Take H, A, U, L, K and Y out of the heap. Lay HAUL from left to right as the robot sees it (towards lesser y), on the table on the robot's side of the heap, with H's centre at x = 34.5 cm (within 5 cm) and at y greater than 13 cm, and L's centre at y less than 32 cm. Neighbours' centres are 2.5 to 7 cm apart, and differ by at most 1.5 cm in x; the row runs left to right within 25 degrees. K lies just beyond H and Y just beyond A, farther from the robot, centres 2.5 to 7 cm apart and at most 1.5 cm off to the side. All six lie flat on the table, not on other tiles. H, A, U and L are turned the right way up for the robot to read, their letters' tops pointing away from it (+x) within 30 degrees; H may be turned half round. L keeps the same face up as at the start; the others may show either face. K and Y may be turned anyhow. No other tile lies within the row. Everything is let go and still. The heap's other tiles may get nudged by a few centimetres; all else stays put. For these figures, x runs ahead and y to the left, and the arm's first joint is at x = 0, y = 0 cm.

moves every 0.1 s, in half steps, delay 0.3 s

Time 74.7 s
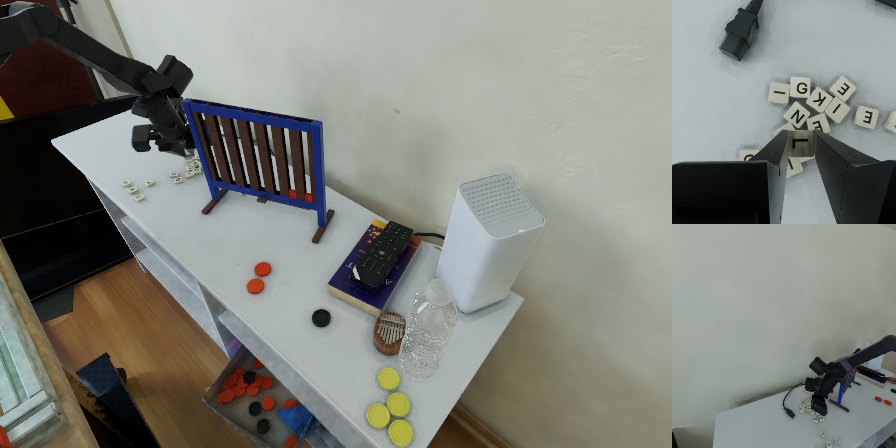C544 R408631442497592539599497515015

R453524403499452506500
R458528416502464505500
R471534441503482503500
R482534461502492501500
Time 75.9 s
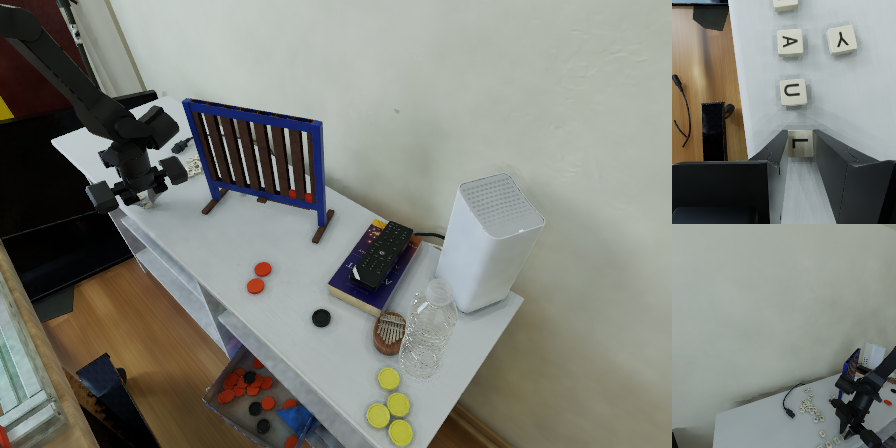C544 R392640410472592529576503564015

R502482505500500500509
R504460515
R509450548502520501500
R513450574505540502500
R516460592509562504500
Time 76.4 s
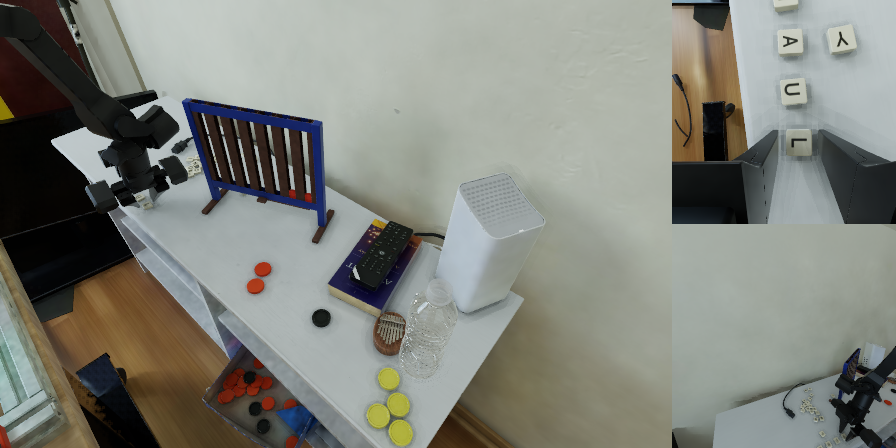C544 R392638410472592528576503564028

R517472595509572504500
R527482591510580502500
R537488584513582501500
R548494578513582499500
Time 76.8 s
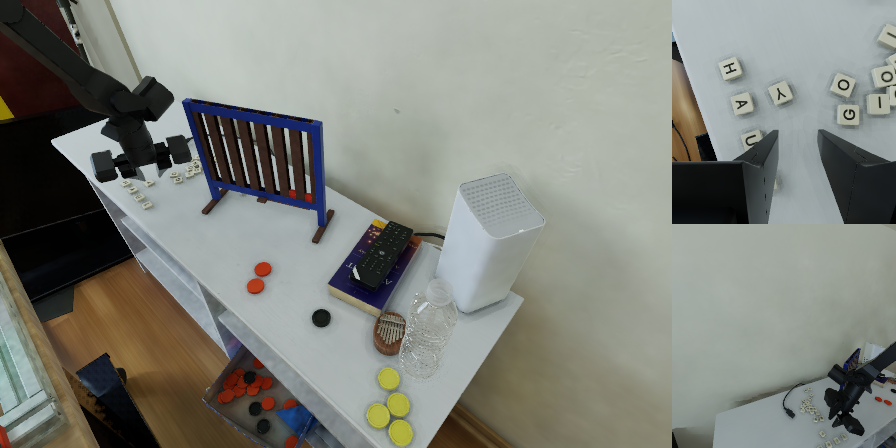C544 R395630424481591538592503538028

R555500573512580499500
R556504562510570498500
R549508552508560497500
R539512535505538498500
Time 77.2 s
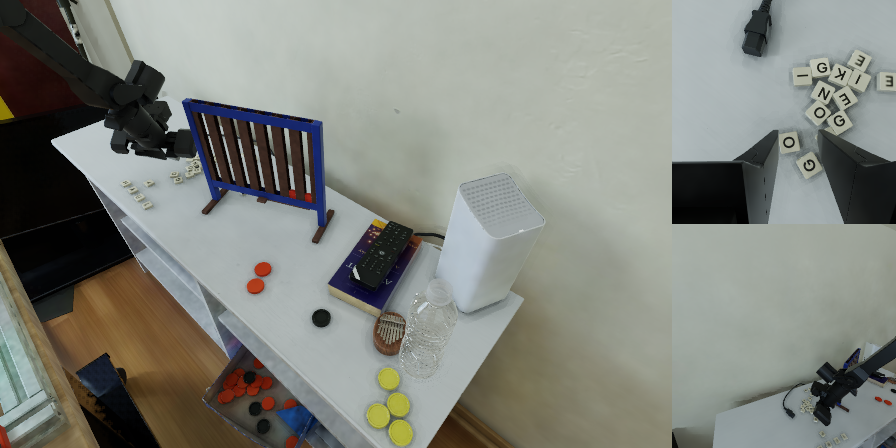C544 R403630441508588547598501483028

R534514522504524500500
R520510509503510499500
R507502503
hold
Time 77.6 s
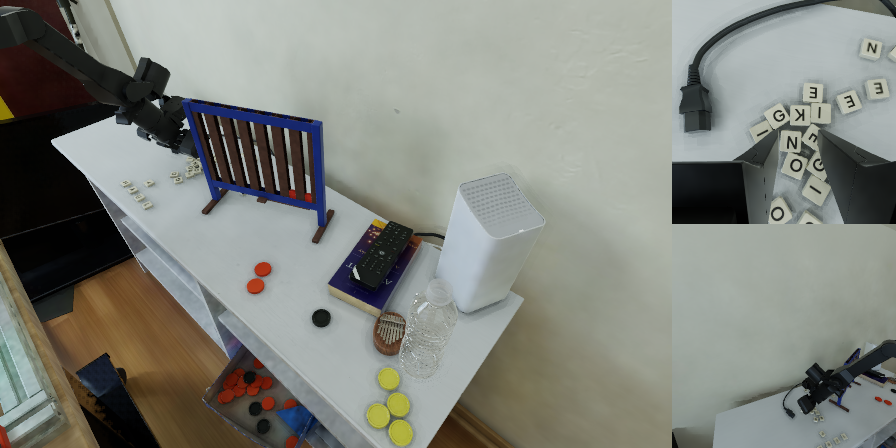C544 R411632449527585545586499449028

hold
hold
hold
R507514514500500500481
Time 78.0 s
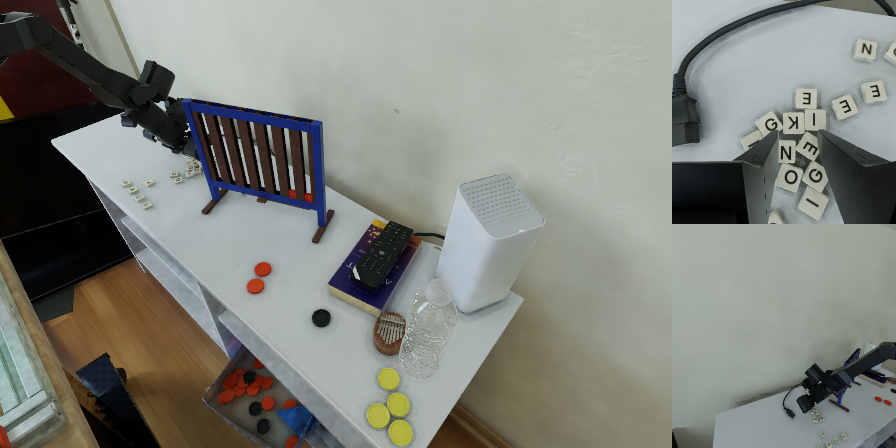C544 R413633450529585544584499447028

R512530527500498500481
R512530523500498500492
R509524510500500500508
R501514507
R500504509
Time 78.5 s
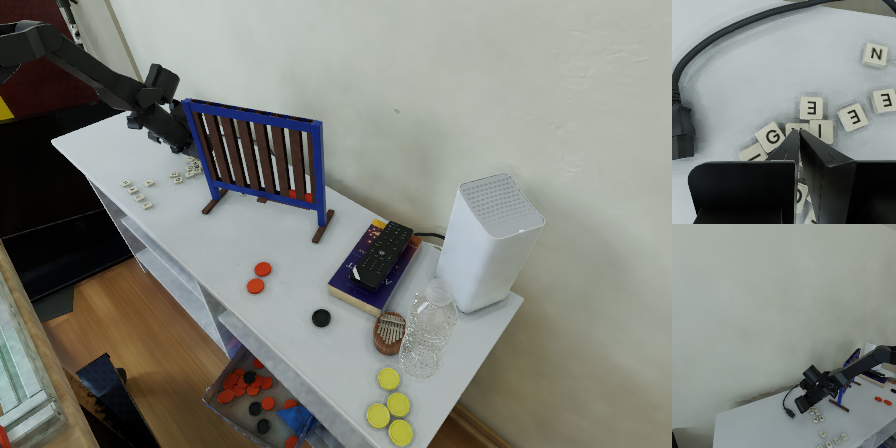C544 R415637453528585545585499447005

R498504514
R499502522
R499502526
R499504528
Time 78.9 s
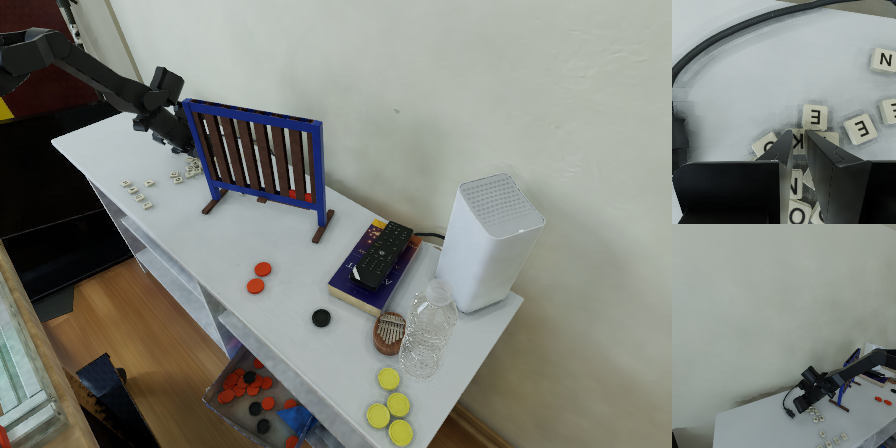C544 R415638455528585545585500447009

R499504526
R499502526
R499504517
R500504511
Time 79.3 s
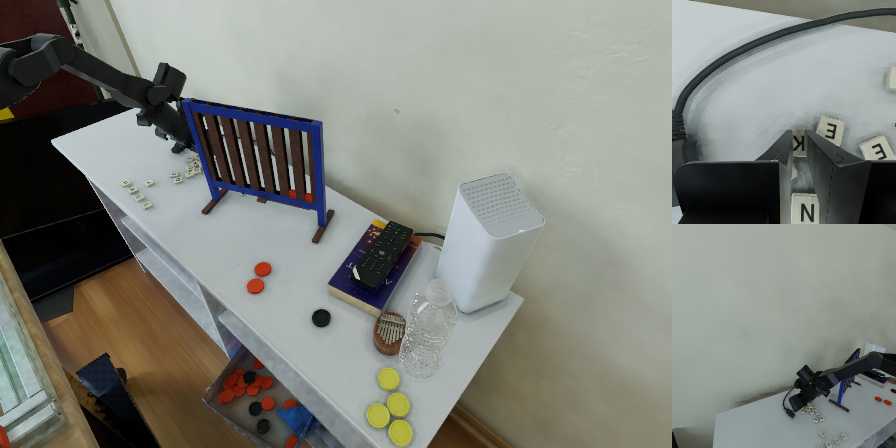C544 R415638462528585545585500447009

R500496504
R499486502
R489474484
R483464470
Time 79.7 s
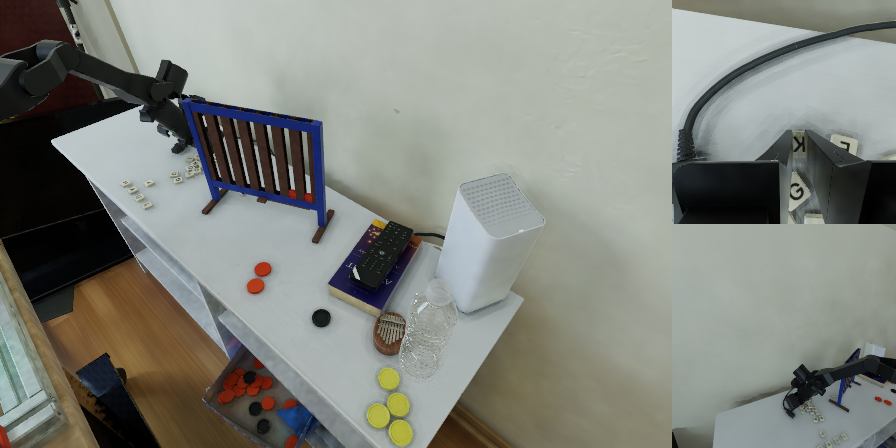C544 R415638464528585545585499447009

R486478478
R496494494
hold
hold
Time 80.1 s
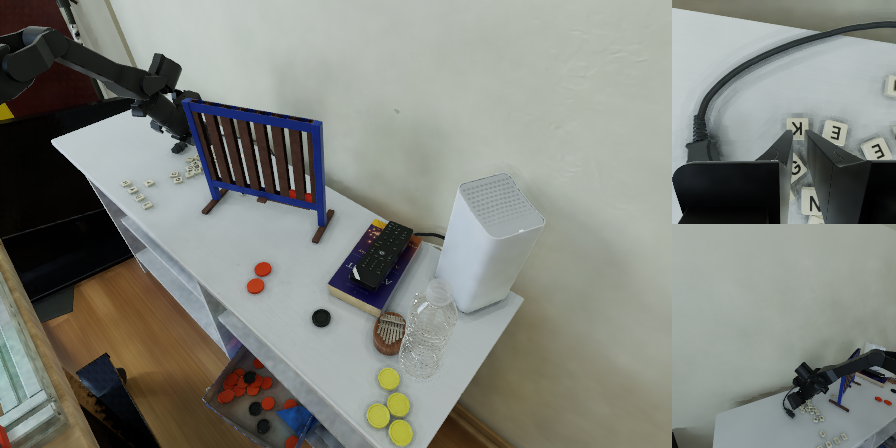C544 R413634461528585544585499447009

hold
hold
R506510507497502503519
R514520513494504504519
R514530513495502502510
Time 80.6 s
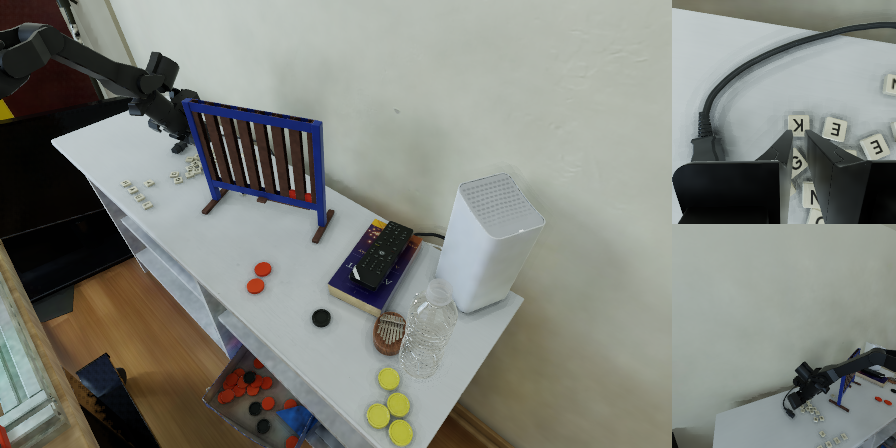C544 R413633461528585545585499447009

R512532512
R506526507
R500514504
R500506500
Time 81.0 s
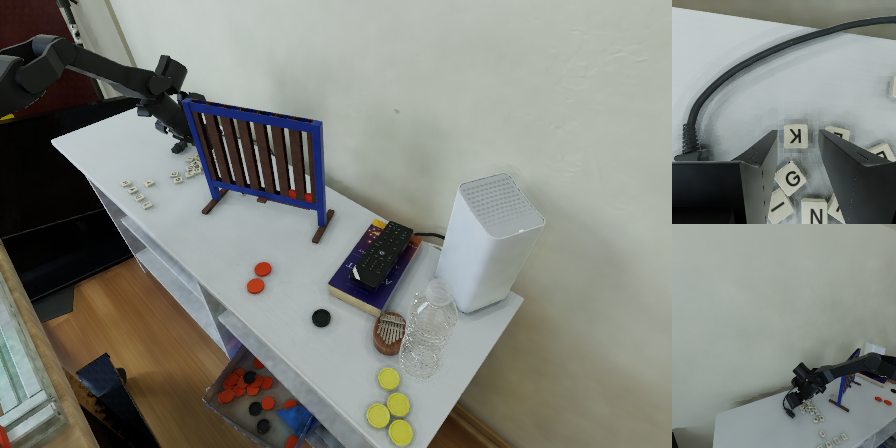C544 R415637463528587542584499446029

hold
hold
hold
hold
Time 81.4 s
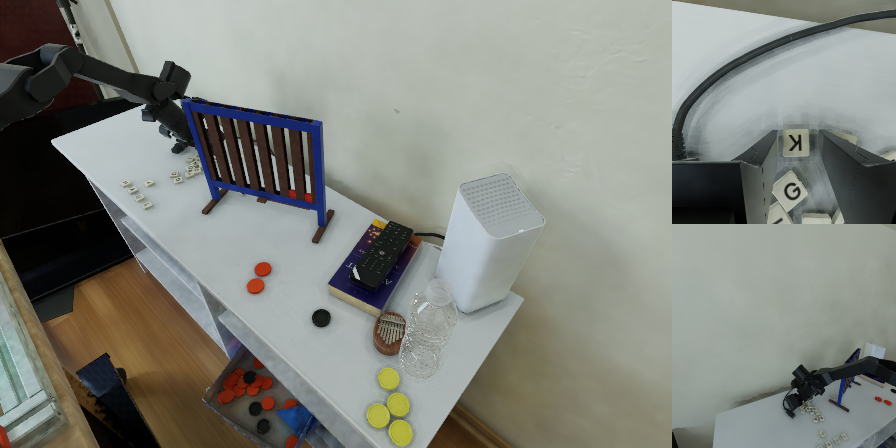C544 R416640464528587542584499446029

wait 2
R500502500499500502480
R500500500499500502480
R500500500500500500493
R503498499500502500495
R501490498500502500495
R502482501500500500495
R499474502500500500504
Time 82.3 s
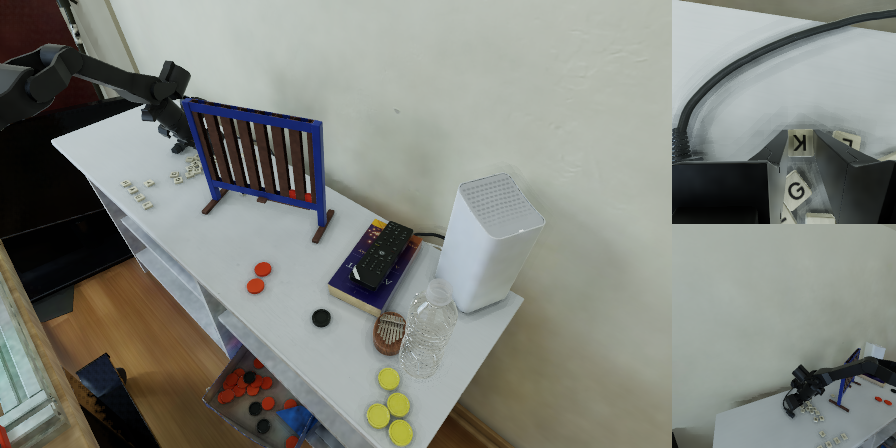C544 R415640464527587542584500446015

R498464504
R501472503
R499488502
hold
